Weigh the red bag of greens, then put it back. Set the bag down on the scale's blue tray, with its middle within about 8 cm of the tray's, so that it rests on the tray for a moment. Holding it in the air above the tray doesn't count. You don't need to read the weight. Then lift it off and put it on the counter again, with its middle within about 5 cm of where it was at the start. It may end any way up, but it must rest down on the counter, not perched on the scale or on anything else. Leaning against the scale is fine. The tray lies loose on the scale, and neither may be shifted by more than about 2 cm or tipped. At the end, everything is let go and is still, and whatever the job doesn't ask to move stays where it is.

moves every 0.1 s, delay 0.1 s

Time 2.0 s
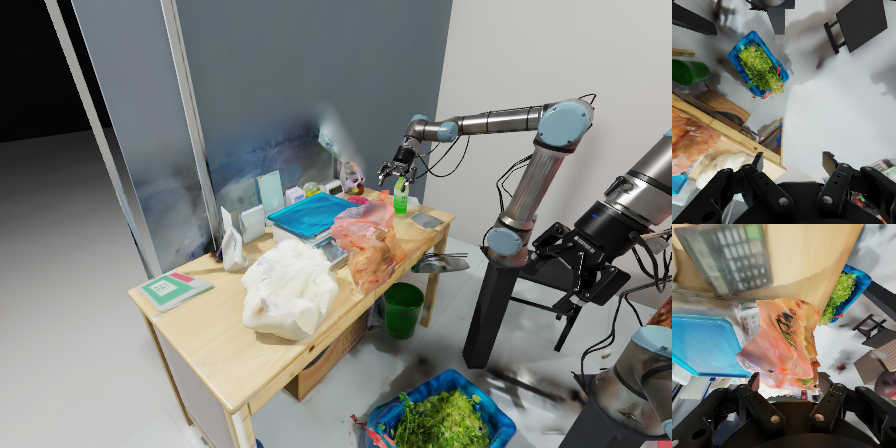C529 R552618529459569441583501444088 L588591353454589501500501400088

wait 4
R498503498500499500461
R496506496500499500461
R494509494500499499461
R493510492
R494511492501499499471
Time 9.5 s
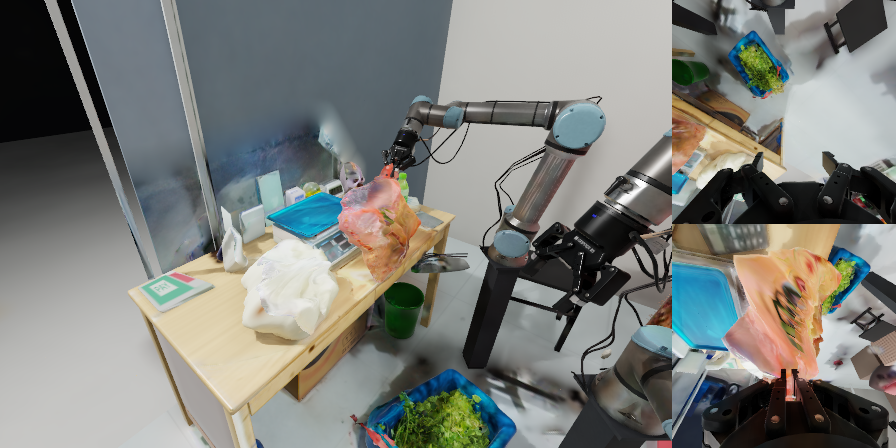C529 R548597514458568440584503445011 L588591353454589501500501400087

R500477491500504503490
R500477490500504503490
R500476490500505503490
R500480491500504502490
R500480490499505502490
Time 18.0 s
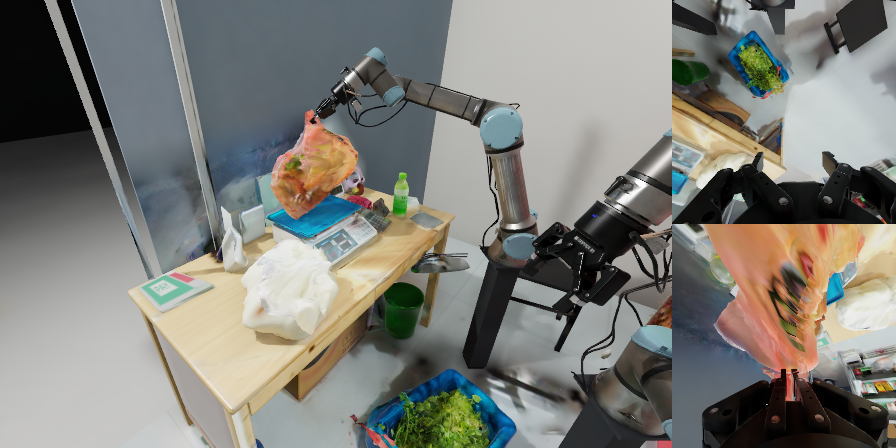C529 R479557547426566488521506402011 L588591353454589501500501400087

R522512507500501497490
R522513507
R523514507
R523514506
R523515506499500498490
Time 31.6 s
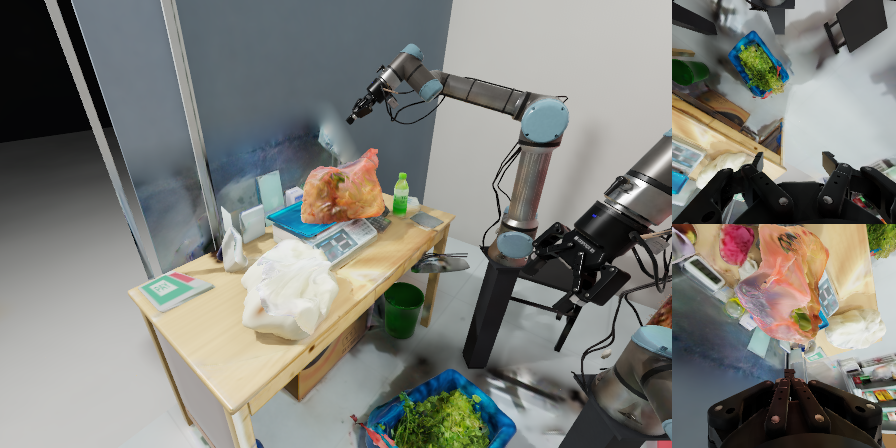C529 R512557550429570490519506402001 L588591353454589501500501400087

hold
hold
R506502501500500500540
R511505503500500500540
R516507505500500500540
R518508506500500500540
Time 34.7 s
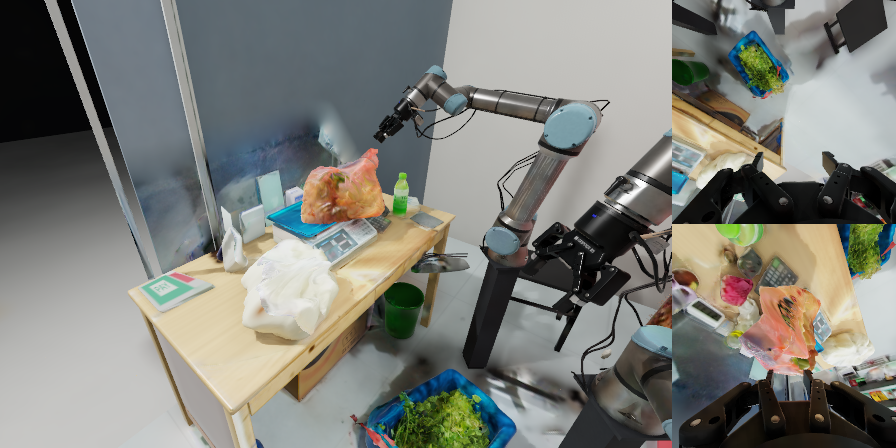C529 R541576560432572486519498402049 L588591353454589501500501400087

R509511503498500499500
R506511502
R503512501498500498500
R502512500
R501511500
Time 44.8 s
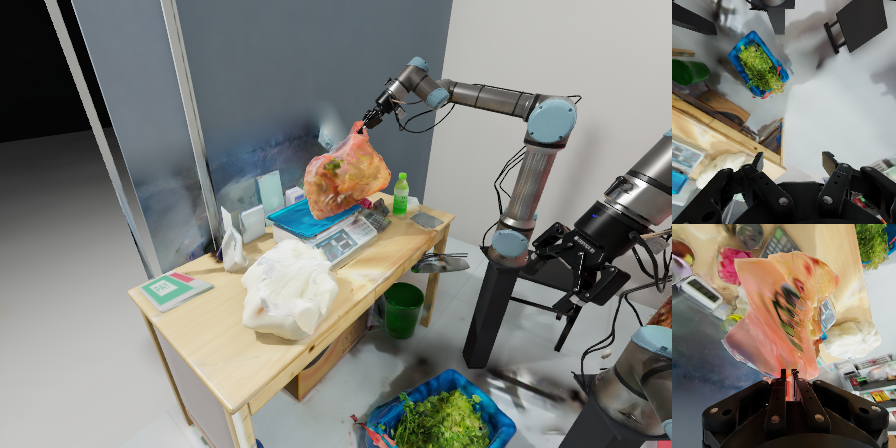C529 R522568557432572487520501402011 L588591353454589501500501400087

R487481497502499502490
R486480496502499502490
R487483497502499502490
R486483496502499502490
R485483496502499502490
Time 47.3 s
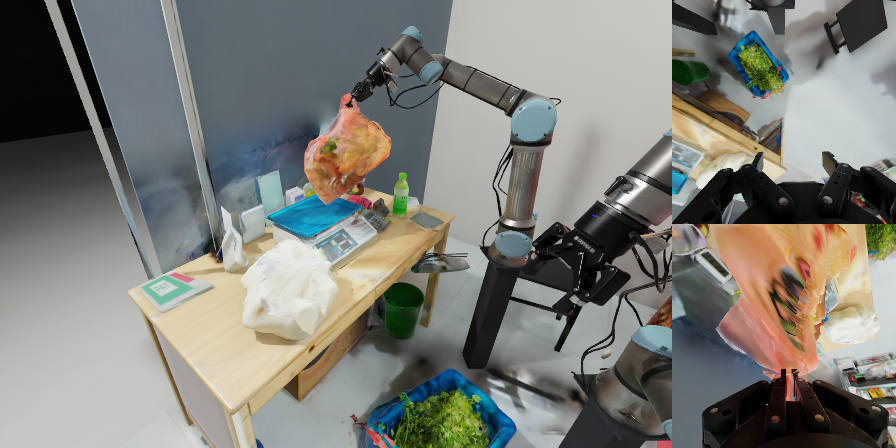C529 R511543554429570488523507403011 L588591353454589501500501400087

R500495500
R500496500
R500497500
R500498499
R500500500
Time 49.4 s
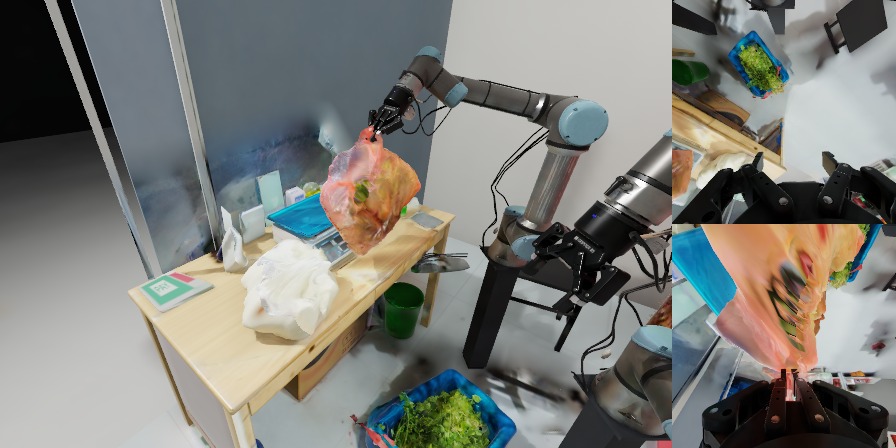C529 R526559489442570458564507423011 L588591353454589501500501400087

R502501497
hold
hold
hold
hold
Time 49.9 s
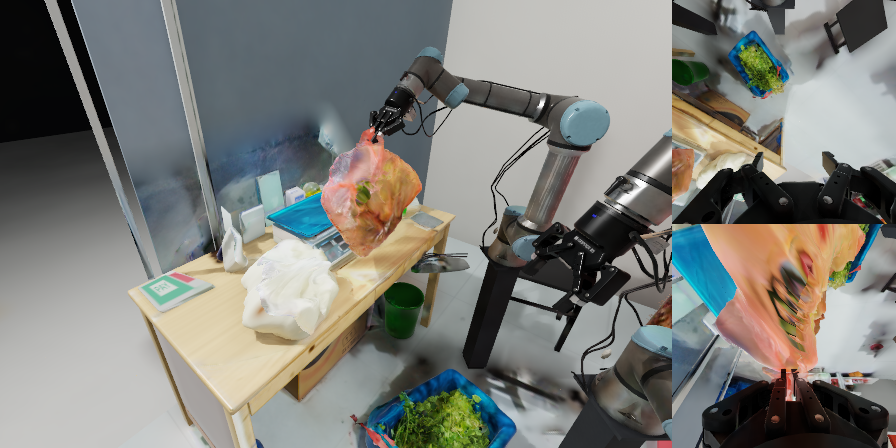C529 R527560488442569457565507424011 L588591353454589501500501400087

hold
R498505501
R497511500
R496517499
R495522498
R495524498
R495525498
R495526498
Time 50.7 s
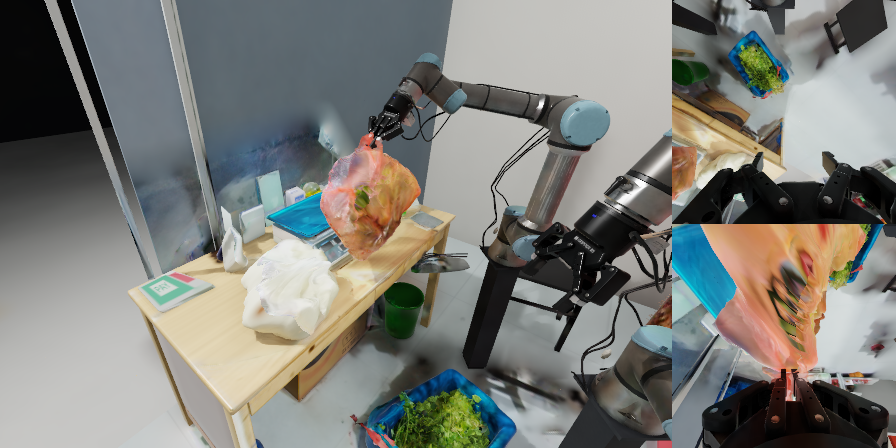C529 R526564488442569457565507424011 L588591353454589501500501400087

R495523498
R495523498
R495523497
R495524497
R495525497
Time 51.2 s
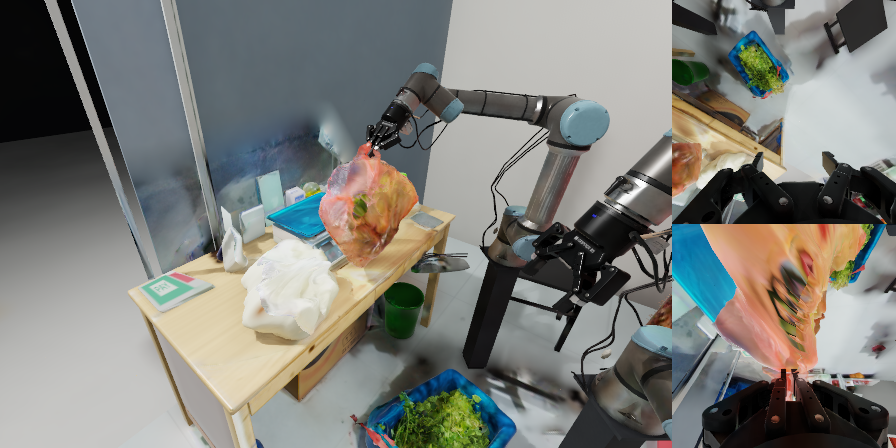C529 R525571487442569457565507424011 L588591353454589501500501400087

R495526497
R495526498
R495526498
R495523498
R501519503
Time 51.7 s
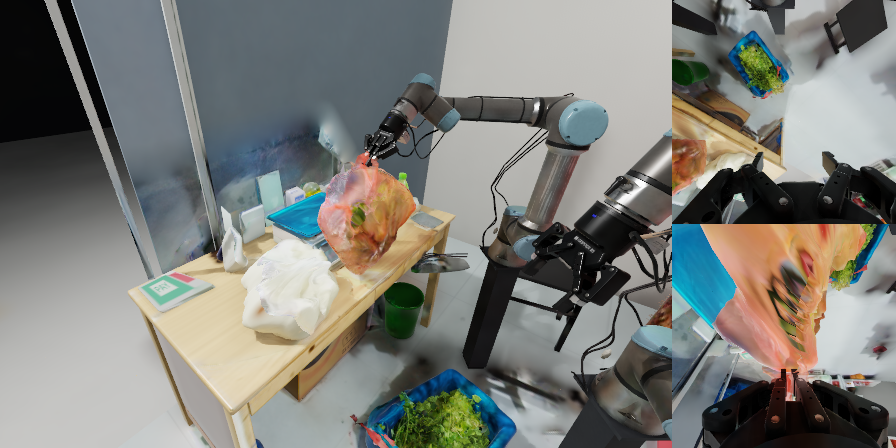C529 R523579486442569457565507424011 L588591353454589501500501400087

R506515507
R511512511
R514509515
R516508516
R516507517
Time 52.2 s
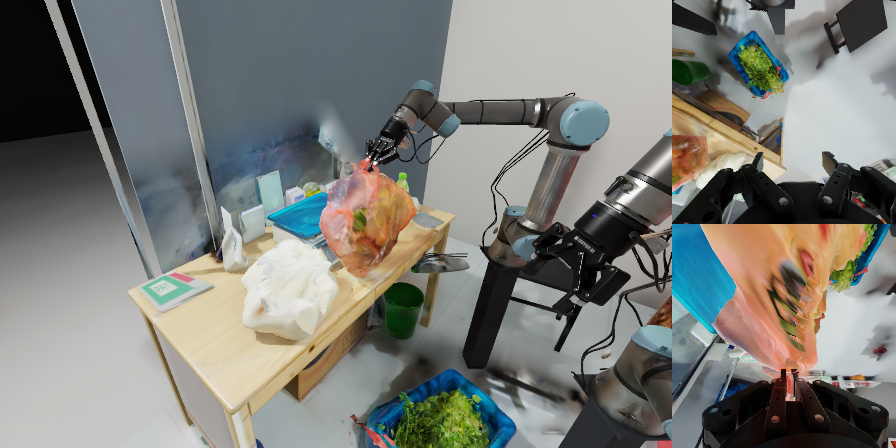C529 R525582488442569457565507424011 L588591353454589501500501400087

R517508517
R514506514499501499490
R514507514
R514508514
R515509515
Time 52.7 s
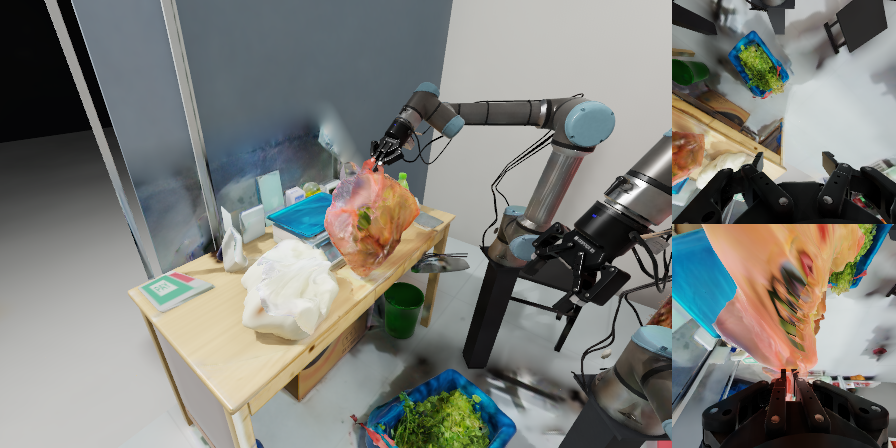C529 R530584493442569457564506424011 L588591353454589501500501400087

R516510515
R516511516
R517512516
R517512517
R514510514
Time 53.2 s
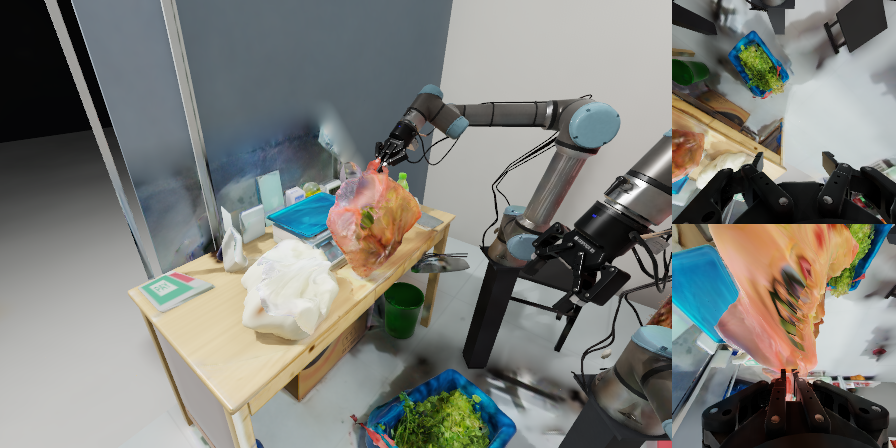C529 R535586497442569457564506423011 L588591353454589501500501400087

R513511513499501498490
R513512513
R514513514
R515515515
R516515515
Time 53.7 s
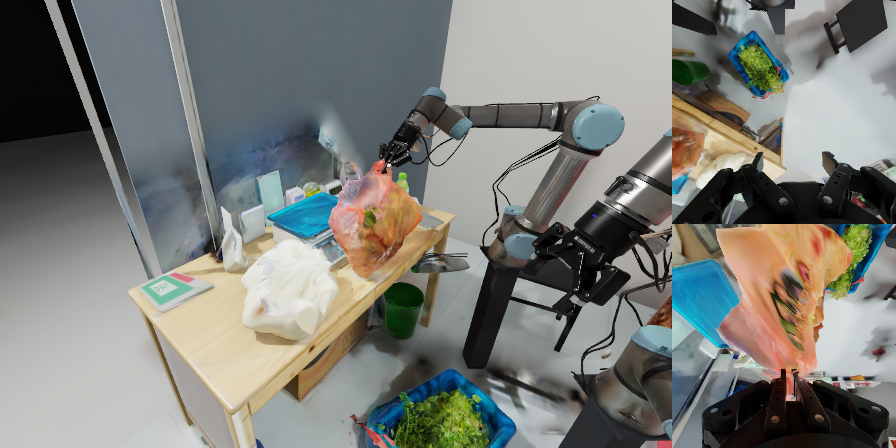C529 R538589501442569457564506423011 L588591353454589501500501400087

R516516515
R516516515
R513514512
R513514512499501498490
R513515512
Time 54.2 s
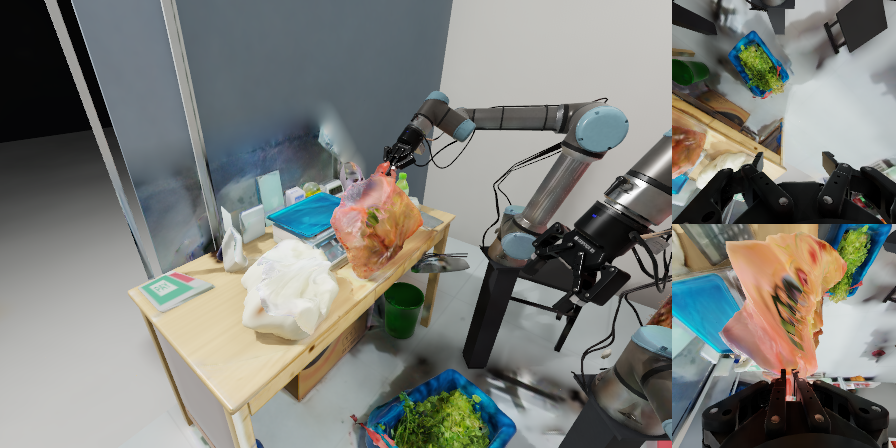C529 R543592505442569457563505423011 L588591353454589501500501400087

R514516513
R514517513
R514518513
R514518513
R515518514
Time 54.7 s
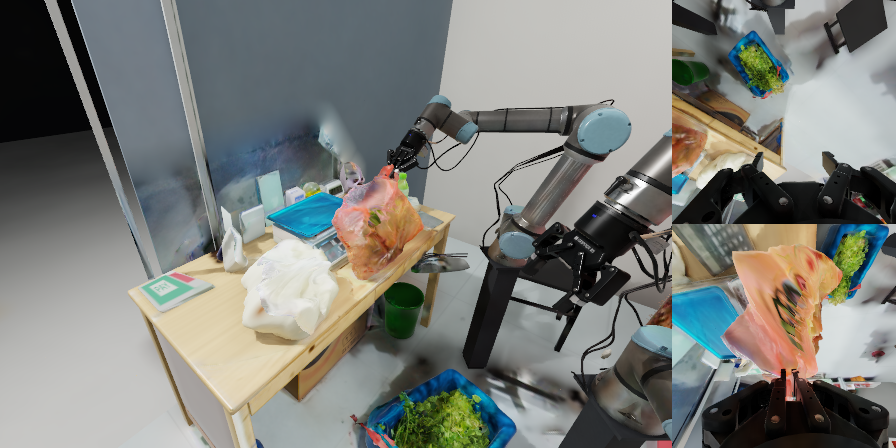C529 R547596509442570457563504422011 L588591353454589501500501400087

R512515511
R512516511499501499490
R511517510
R512518510
R512520511
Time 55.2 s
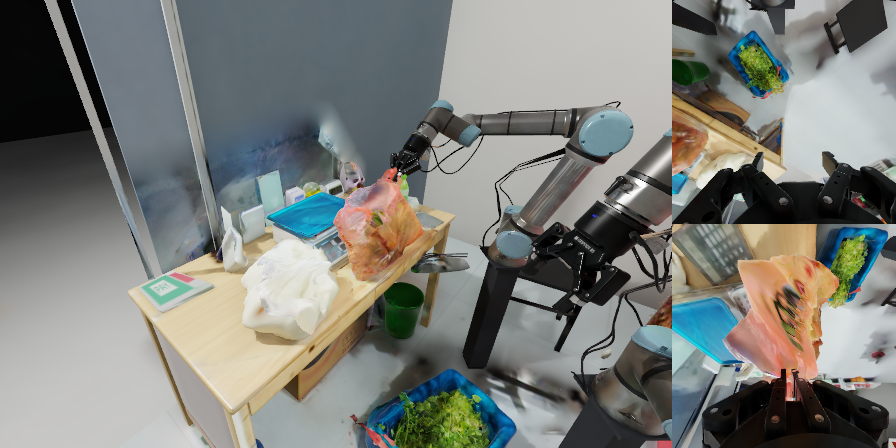C529 R550600512442569457563504422011 L588591353454589501500501400087

R513520511499501498490
R513521511
R513521511
R511517509
R510518507
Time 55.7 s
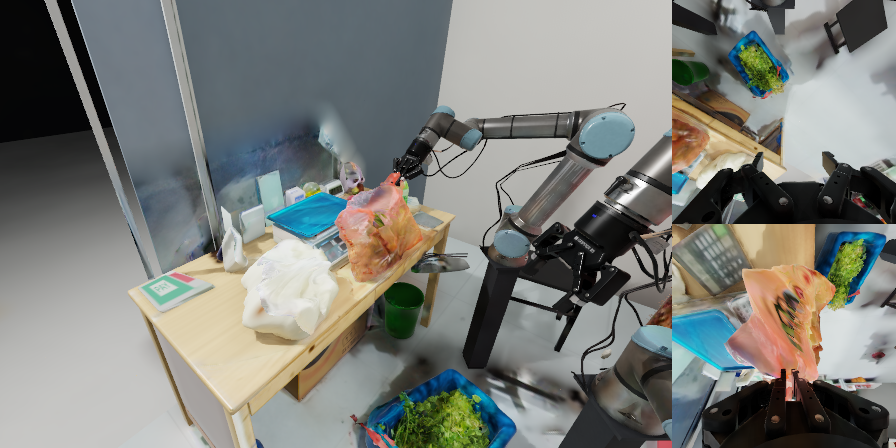C529 R554606516443570457562503422011 L588591353454589501500501400087

R509519506
R509521506499500499490
R508522505
R508522505
R507521505499500499490
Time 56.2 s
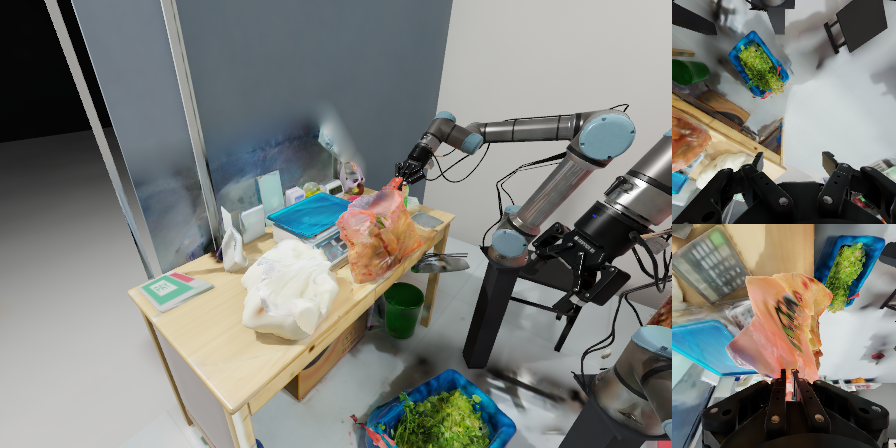C529 R557612518443570457562502422011 L588591353454589501500501400087

R507519504
R506517504
R506516504
R504512503
R503512502499501499490
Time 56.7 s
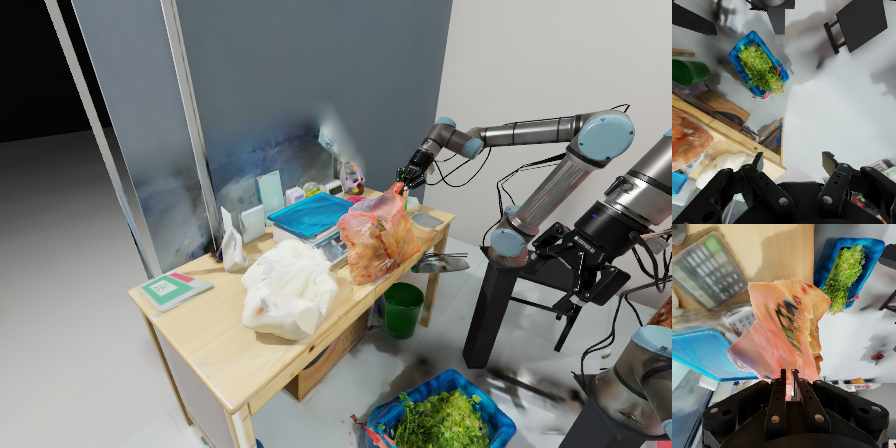C529 R559616519443570456562502422011 L588591353454589501500501400087

R503511501
R502511500
R502511500
R502510500
R502509500
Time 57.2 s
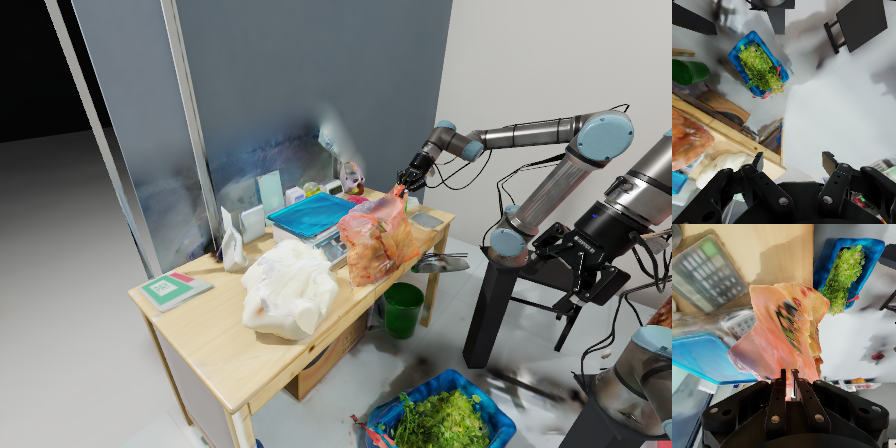C529 R559619519443570457561501421011 L588591353454589501500501400087

R501509500
R501508500
R501508500
R501508500
R501507500
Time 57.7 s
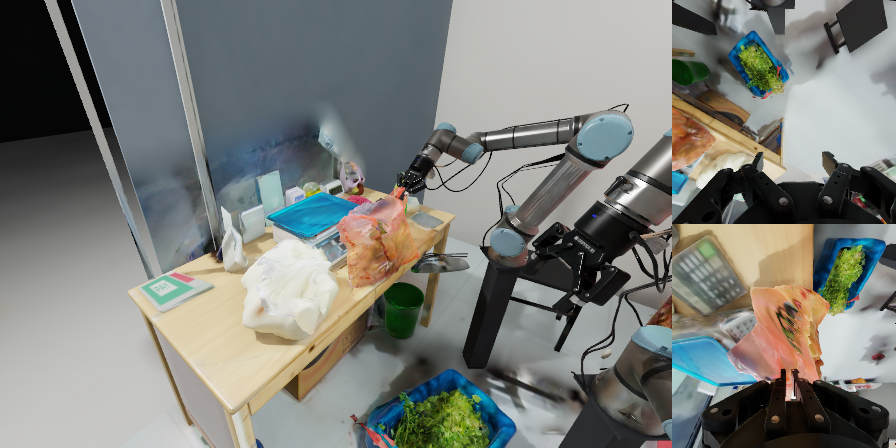C529 R560621519443570457561501421011 L588591353454589501500501400087

R501507501
R501506501
R501506501
R501506500
R501506500
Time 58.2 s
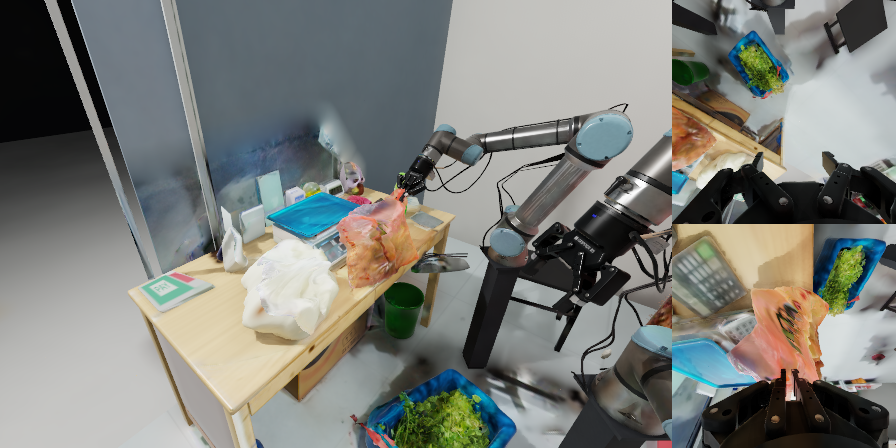C529 R560623519443570457561501421011 L588591353454589501500501400087

R501506500
R501506500499500499490
R501506500
R501506500
R501505500
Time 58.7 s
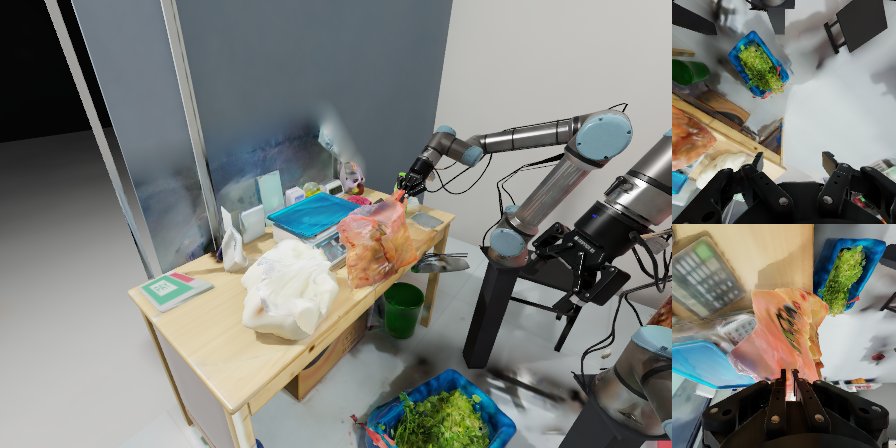C529 R560624519443570456561501421011 L588591353454589501500501400087

R501504500
R500503500
R500502500
R500502500
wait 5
R500500500500500500538
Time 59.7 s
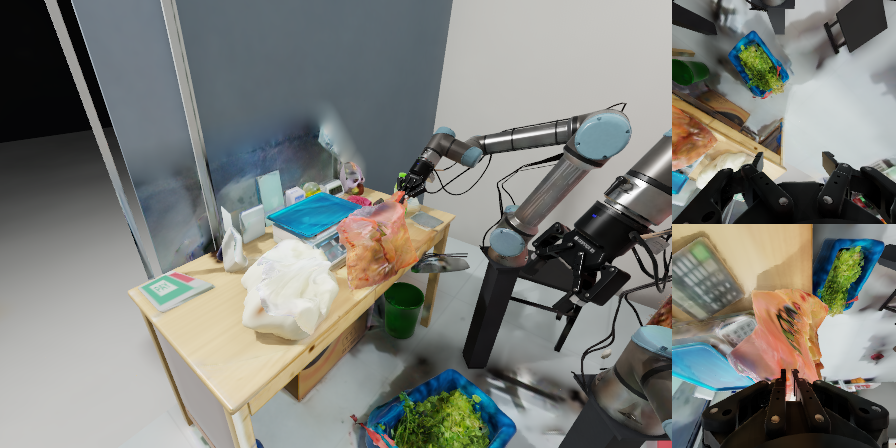C529 R560625519444570456561500421011 L588591353454589501500501400087

R500500500500500500538
R500500500500500500538
R500500500500500500538
R500500500500500500530
R500500500500500500515
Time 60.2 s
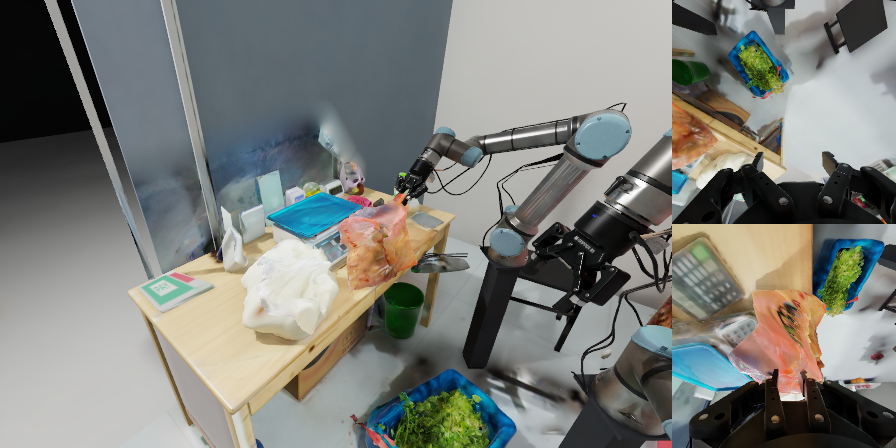C529 R560625519444570456561500421047 L588591353454589501500501400087

hold
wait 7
R502494502
R504489503
R506483505
R507479506
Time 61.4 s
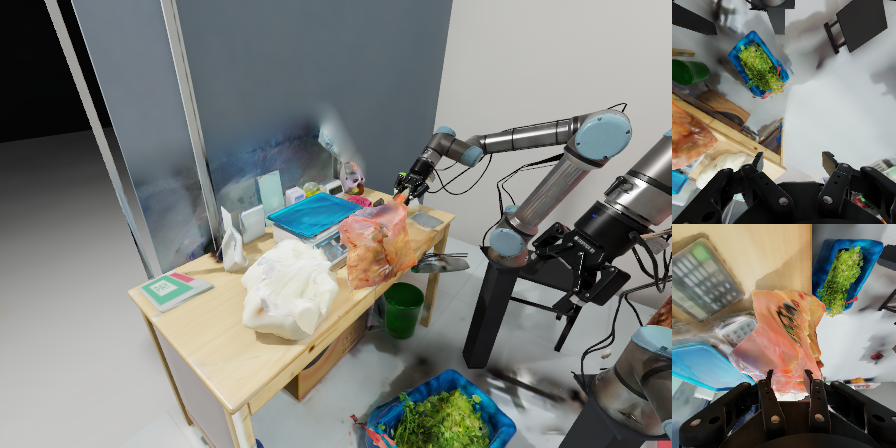C529 R561624519444570456561499421049 L588591353454589501500501400087

R507477506
R506480506
R506479505
R505478505
R505477504
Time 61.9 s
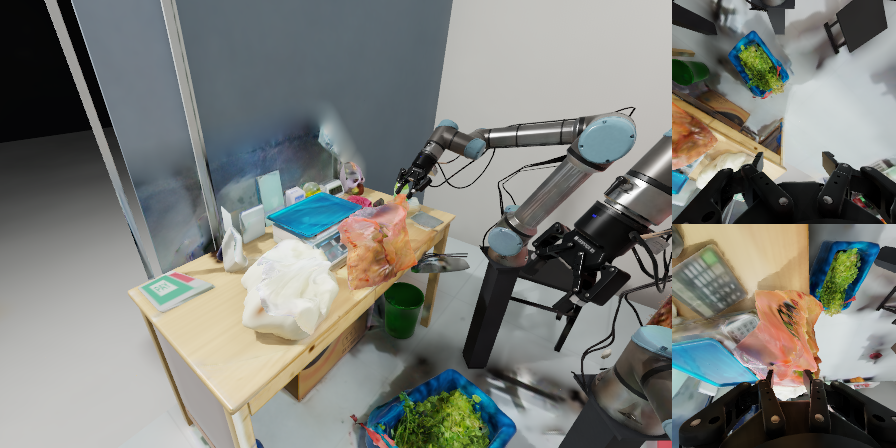C529 R563618521444570456561499421049 L588591353454589501500501400087

R504476504
R504475504
R504478503
R503478503
R503477503
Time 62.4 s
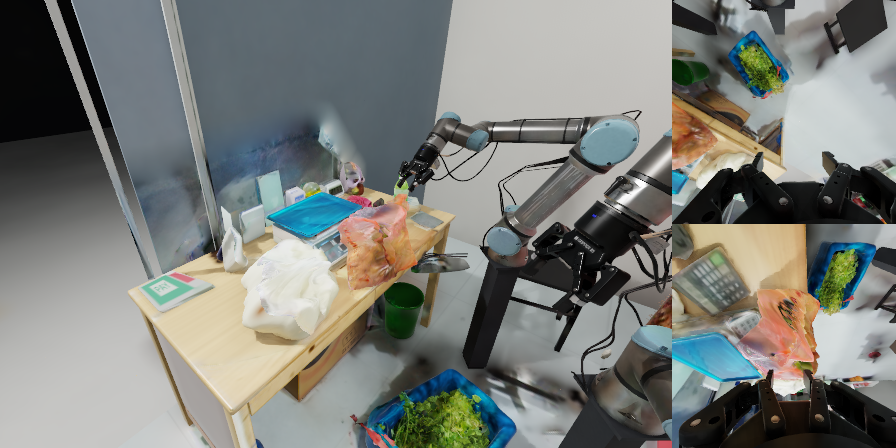C529 R564611522444570456561499421049 L588591353454589501500501400087

R503476503
R503475503
R503475503
R502478502
R502484501
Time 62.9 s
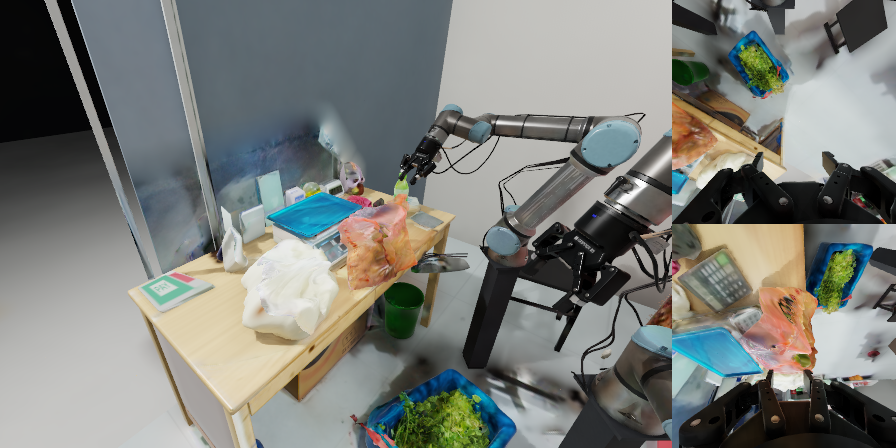C529 R565605522444570456561499421049 L588591353454589501500501400087

R501489501
R501494501
R500496501
R500498501
hold
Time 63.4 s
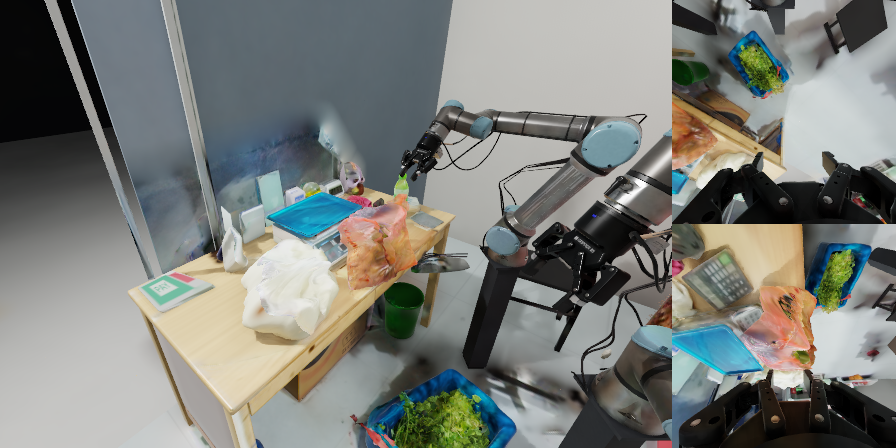C529 R565602523444570456561499421049 L588591353454589501500501400087

hold
hold
hold
hold
hold
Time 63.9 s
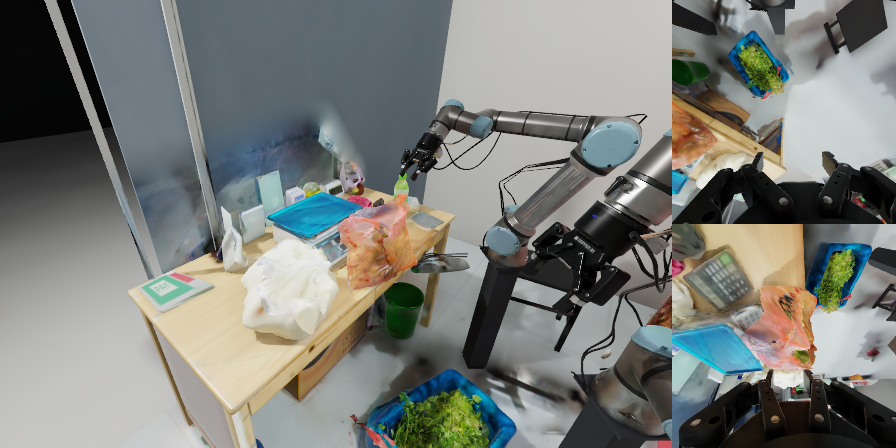C529 R565601523444570456561500421049 L588591353454589501500501400087

hold
hold
hold
hold
hold
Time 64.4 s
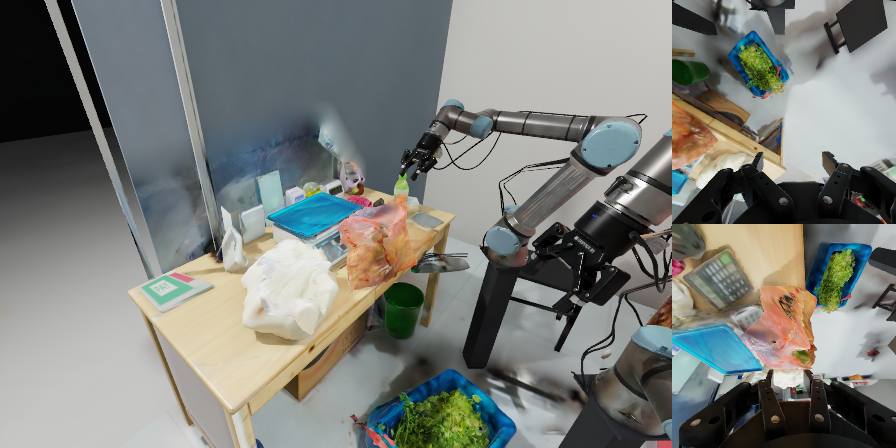C529 R565601523444570456561500421049 L588591353454589501500501400087

hold
hold
hold
hold
hold
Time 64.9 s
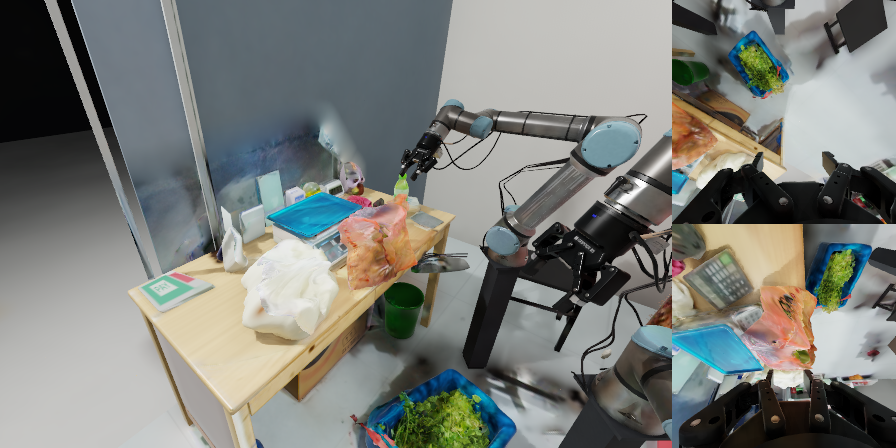C529 R565601523444570456561500421049 L588591353454589501500501400087

done
